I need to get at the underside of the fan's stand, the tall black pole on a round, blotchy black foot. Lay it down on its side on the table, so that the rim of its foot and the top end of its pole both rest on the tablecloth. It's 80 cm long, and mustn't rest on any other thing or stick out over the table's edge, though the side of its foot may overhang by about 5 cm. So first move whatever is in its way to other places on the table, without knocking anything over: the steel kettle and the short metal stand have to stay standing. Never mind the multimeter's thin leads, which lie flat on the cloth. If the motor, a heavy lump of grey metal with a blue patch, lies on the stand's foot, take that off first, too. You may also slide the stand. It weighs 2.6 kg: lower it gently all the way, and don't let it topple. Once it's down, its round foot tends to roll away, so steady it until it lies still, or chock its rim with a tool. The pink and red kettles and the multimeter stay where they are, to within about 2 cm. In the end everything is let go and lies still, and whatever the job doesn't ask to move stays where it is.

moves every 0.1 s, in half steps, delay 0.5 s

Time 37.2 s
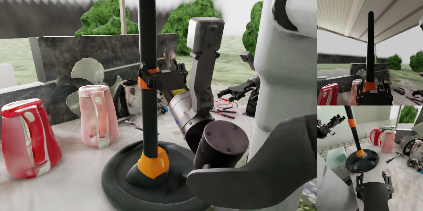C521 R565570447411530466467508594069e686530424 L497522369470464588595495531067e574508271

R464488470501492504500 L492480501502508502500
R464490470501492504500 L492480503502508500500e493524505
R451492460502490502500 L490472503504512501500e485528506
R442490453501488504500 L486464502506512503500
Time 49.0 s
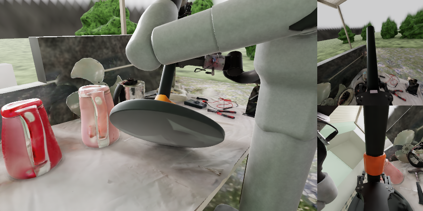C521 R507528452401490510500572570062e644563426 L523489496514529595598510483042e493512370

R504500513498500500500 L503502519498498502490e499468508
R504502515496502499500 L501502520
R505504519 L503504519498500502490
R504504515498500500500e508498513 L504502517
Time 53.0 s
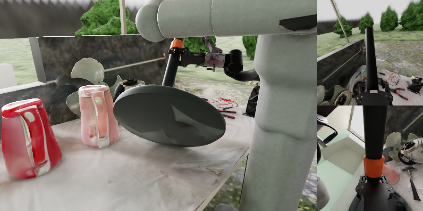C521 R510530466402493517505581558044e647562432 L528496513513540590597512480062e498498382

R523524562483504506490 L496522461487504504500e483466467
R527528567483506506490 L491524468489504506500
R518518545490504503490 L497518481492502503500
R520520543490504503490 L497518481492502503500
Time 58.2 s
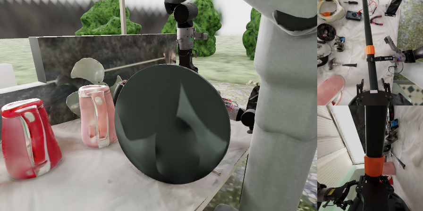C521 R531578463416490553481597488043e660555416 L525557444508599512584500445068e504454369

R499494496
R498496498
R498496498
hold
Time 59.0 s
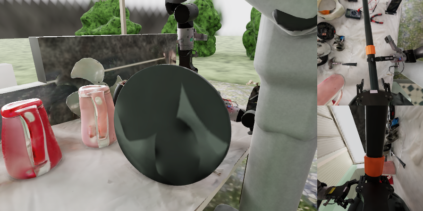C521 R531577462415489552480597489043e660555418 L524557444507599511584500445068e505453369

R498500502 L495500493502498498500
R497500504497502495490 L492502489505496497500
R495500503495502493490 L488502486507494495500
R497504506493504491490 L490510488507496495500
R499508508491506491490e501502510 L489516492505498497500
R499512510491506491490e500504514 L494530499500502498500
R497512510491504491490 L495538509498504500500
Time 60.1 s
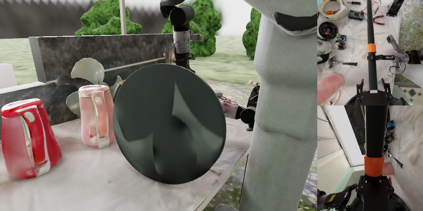C521 R530579463417498555487598484043e660555418 L521559441509598516585501447068e501455364

R503512508 L507530509
R503510508e500502512 L503524507498502500500
R503510508498502500490e500502514 L503524507
R503508507 L505524505498500500500e492530511
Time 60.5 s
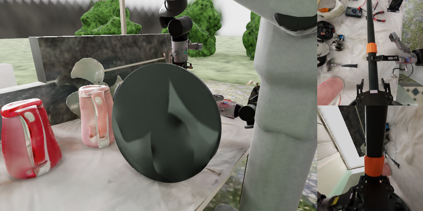C521 R529581464418505556491597478043e659556419 L520568444508599514583501444068e500460369

R503508507 L503520505e491528507
R503508507498502500490 L506516503498500500500
R503510507 L501514504
R503510507 L503516505
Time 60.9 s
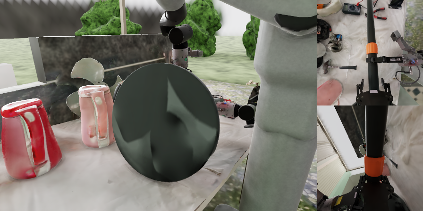C521 R529583465418507557491596475043e659556420 L521575446508599513582501443068e499466373

R503510507 L502516502
R503512507 L502512502
R505512507e503500510 L502508500
R505512507e503500510 L500504500
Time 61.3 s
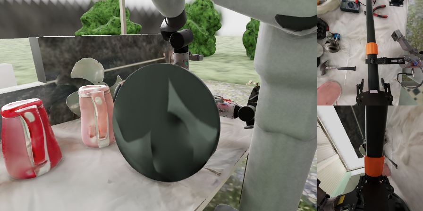C521 R529584466418507557490596475043e659556421 L522578447507599511582501443068e498470375

R505512507
R505512507
R505512507
R505510507
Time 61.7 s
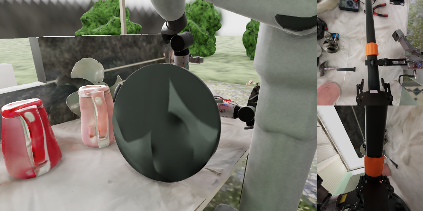C521 R529584466418506557490596475043e659556421 L522580447507599511582501443068e499471377

R505510507
R505510505
R505510505
R505510505
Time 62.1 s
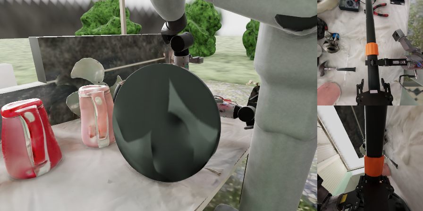C521 R529584466418506557490596475043e659556422 L522581447507599511582501443068e499471377

R505510505
R505510505
R505510505
R505510505
R503506505 L502500500498500500486
R502500502 L504500499498500500486
R502500502498502498514 L502500498500500502484
L502500498500500500491
R502502500498500500496 L504500499500500500495
R500504498498498500490
R500504498500498500493
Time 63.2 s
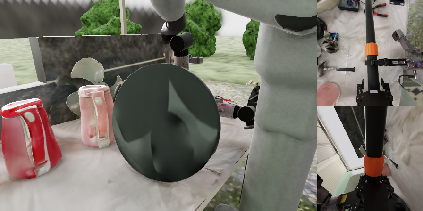C521 R529584466418507557490596474043e659556422 L522581447507599511582500443060e499471377

hold
hold
hold
R500500498500500500507
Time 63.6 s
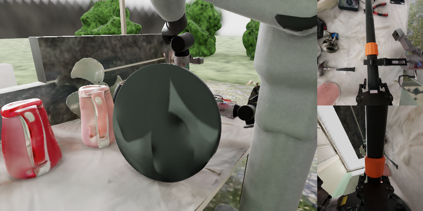C521 R529584467418508557490596474047e659556422 L523581447507599511582500443049e499471377

R500500498500500500507
R500502498500500500505
hold
hold
hold
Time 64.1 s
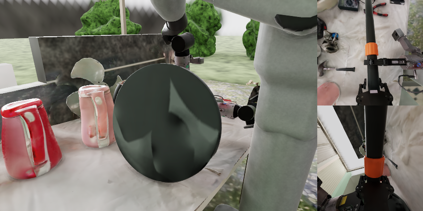C521 R529584466418507557490596474045e659556422 L523581447507599511582500443049e499472377

R500502500498500500511
R500502500498500500511
R500500500500500500507
hold
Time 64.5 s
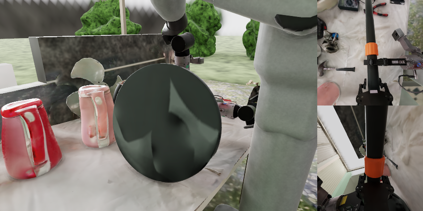C521 R529584466418507557490596474051e659556422 L523581447507599511582500443049e499472377

hold
hold
hold
R524498487500496502500
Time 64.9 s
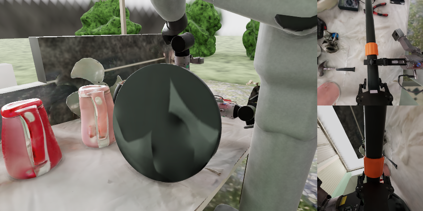C521 R529584466418507557490596474061e659556422 L523581447507599511582501443049e499472377

R546496474502490502500
R554502474502488500506 L500500500500500500505
R548502479500490500506 L500500500500500500505
R539502483500494500500
R522500491
R517500492500496500500 L498500500500500500507
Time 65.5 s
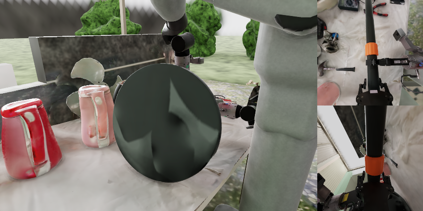C521 R532583464417506555490596474061e662554422 L523581447507599511582501443049e499472377

R519498493 L498500500500500500507e494508497
R519502495502496500500 L500500500500500500505e494508497
R515500494
R515500496502498500500
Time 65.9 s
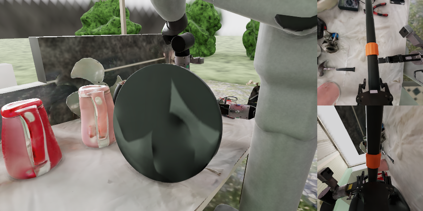C521 R540583460414505550490596473067e671548424 L523581447507599511582501443053e499472377

R515500494500496500500
R515500496
R512498498e509490493
R506498499e503496492 L500500500500500500508
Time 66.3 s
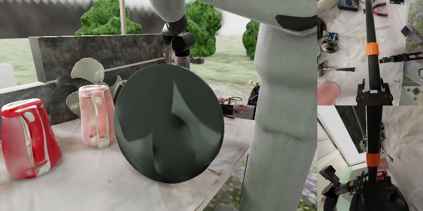C521 R544583458412504548490596474067e674546425 L523581447507599511582500443060e498472377

L500500500500500500508
L500500500498500500505
hold
hold
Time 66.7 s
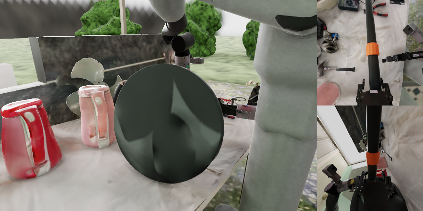C521 R546583457411504546491596473067e676544425 L523581447507599511582501443060e498472377

hold
hold
hold
hold
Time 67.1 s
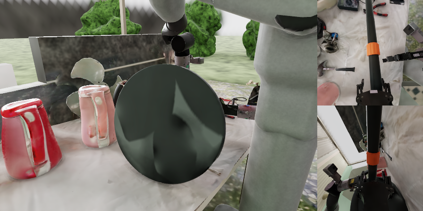C521 R547583457411504546491596473067e676543424 L523581447507599510582500443068e498472377

hold
hold
L502500498
L505500497
L509500493
L509500493
L509498493
L505498495
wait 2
L496498501
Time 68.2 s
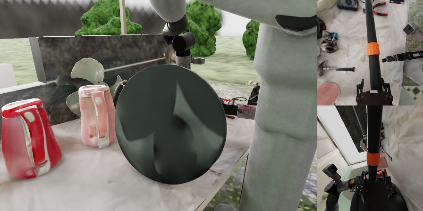C521 R547583457411504546491596473067e676543424 L524581446507599510582500443068e498472377

hold
L500498498
L505500497
L507500495
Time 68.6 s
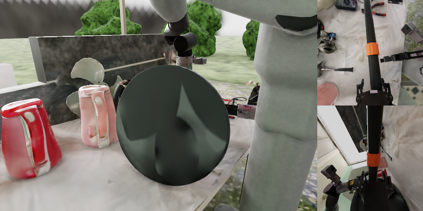C521 R547583457411504546491596473067e676543424 L525581445507599510582500443068e498472377

L509500493
L507500497
hold
hold
hold
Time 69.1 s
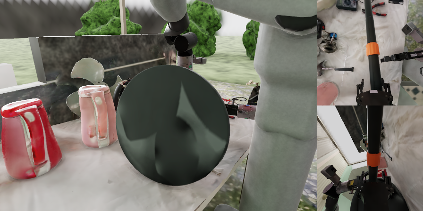C521 R547583457411504546491596473067e676543424 L525581445507599510582500443068e498472376

L502500498
L505500497
L507500495
L509500493
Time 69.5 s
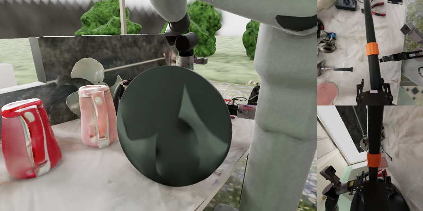C521 R547583457411504546491596474067e676543424 L526581445507599510582500443068e498472376

L509502495
L507502495
L507502495
L507502495
L505502495
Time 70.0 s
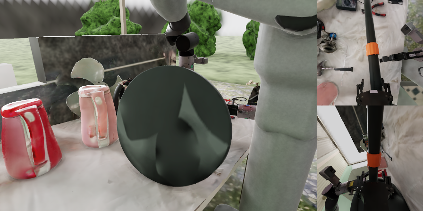C521 R547583457411504546491596474067e676543424 L526581445506599511582501443068e498472376

L505502497
L502502498
hold
hold
hold
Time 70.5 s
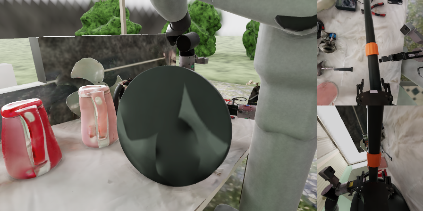C521 R547583457411504546491596474067e676543425 L527581444506599511582501443068e498472376

hold
R507500497500496502500 L500474498
R513500494 L498446498
R517502492502496500500 L496430501
R518502490502494502500 L496430501
R509502493 L496456501
R509504495 L496462501
R511502496500498500500 L498458498e518458488
R511502494 L496454501e522454489
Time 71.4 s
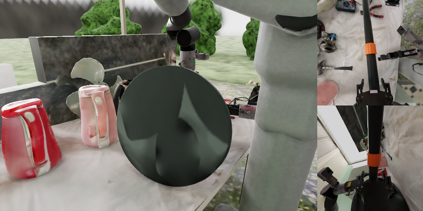C521 R549583456410503544490596474067e677542425 L528574443507599509582499443068e498469374

R507500497 L494474501
R505498497500496500500 L498480502
R505498497 L500478500
R505500497 L498476502e517472494
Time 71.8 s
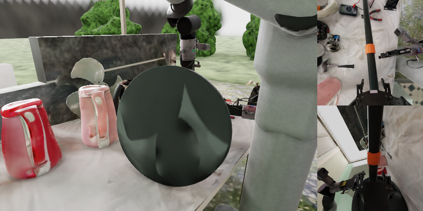C521 R551583455409502542490596474067e679540426 L527565443508599510582499443068e499463371

R505500497 L496480501e517472494
R505500497 L494482499
R503500496500498502500 L498484500
R502498498 L500484500
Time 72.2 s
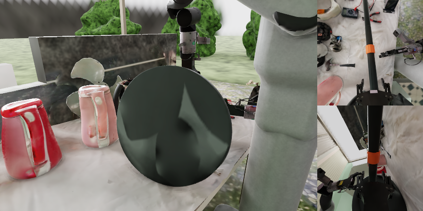C521 R552583454409502541491596474067e680539427 L527559443507599510582500443068e502457370

R504502499 L498484502
L498490502e511484496
L498494502e510488497
L498496502
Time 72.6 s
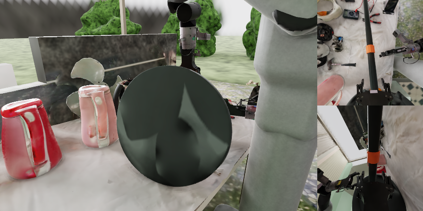C521 R553583454409502540491596474067e681538427 L527556443507599510582500443068e504453369

hold
hold
hold
hold
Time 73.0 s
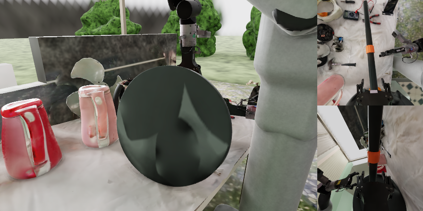C521 R554583454408502540490596474067e681538428 L527554443507599510582500443068e506451368

hold
hold
hold
hold
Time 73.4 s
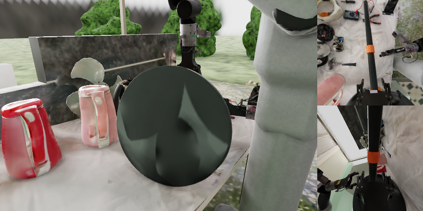C521 R554583454408502540490596474067e681538428 L527554443507599510582500443068e506451368

hold
hold
hold
hold
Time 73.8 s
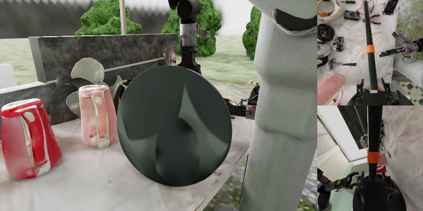C521 R554583454408502540490596474067e681538428 L527554443507599510582500443068e506451368

done
